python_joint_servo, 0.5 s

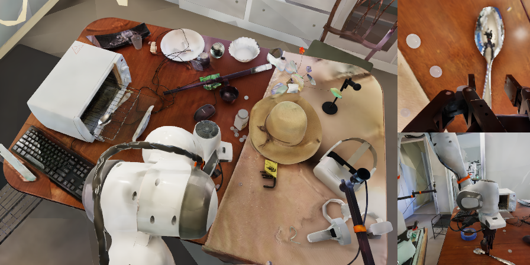R joints 4 17 -18 -145 12 161 25, 434 -125 41, -2 -1 -100, 75 66 -2, 38. Camera 49 -91 1114, 46 -1 -89, -1 -100 0
arm.servo_j([0.073, 0.290, -0.308, -2.538, 0.204, 2.812, 0.429])
arm.gripper.move(0.038)

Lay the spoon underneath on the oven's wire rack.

arm.servo_j([0.017, 0.342, -0.237, -2.537, 0.262, 2.882, 0.354])
